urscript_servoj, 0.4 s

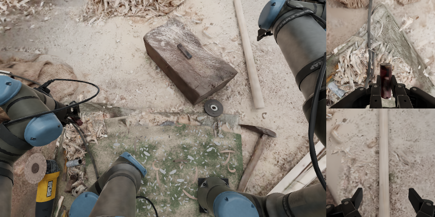R joints -100 -117 -82 -58 93 -11, 689 -481 187, 25 0 -97, 0 -100 0, 88. L joints -42 -76 -135 -61 91 -2, 318 386 121, 0 0 -100, 77 -64 0, 22. Camera 187 -4 752, 28 1 -96, 1 -100 0
servoj([-1.7540, -2.0479, -1.4323, -1.0102, 1.6239, -0.1836]) # right
rq_move(0) # right
servoj([-0.7352, -1.3276, -2.3514, -1.0599, 1.5829, -0.0401]) # left
rq_move(191) # left

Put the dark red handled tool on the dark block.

servoj([-0.7781, -1.3131, -2.3053, -1.1190, 1.5816, -0.0833]) # left
rq_move(255) # left
